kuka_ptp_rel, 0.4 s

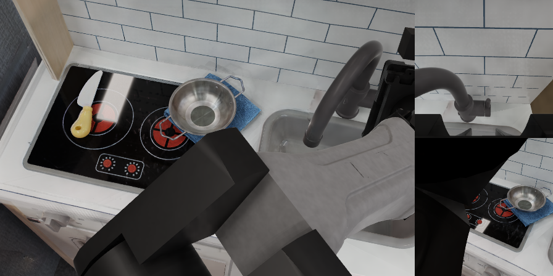R joints -45 130 97 -10 -40 -29, 464 -332 78, 85 5 -52, 5 -100 -2, 33. Camera 103 -165 597, 47 10 -88, 21 -98 0

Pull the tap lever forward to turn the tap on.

PTP_REL {A1 0.10, A2 0.22, A3 0.34, A4 -0.14, A5 0.11, A6 0.19}
